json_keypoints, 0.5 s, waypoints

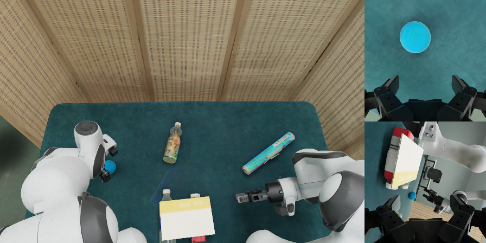R 236 -171 157, -18 97 -17, -30 11 95, 80. L 317 403 114, -18 15 -97, -63 -78 -1, 85. Camera 38 29 1158, 46 3 -89, 5 -100 -1
{"right": {"points": [256.9, -287.7, 177.0, 250.3, -176.7, 109.5, 220.7, -165.9, 204.8]}, "left": {"points": [338.6, 384.3, 231.1, 284.1, 361.9, 114.2, 349.8, 443.4, 114.8]}}

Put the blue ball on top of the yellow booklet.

{"right": {"points": [257.0, -287.5, 176.9, 250.3, -176.4, 109.6, 220.8, -165.7, 205.0]}, "left": {"points": [400.3, 359.9, 211.1, 345.6, 337.6, 94.2, 411.7, 418.9, 94.8]}}
